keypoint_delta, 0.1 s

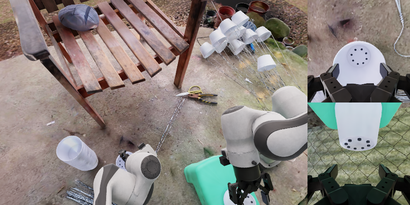R 332 653 -33, 25 52 -82, 96 0 29, 80. L -124 855 134, -36 92 18, 62 38 -69, 79. Camera 969, 0 88 48, 100 0 0

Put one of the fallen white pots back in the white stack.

R500500500496500499505500501 L484498539541497469524529480
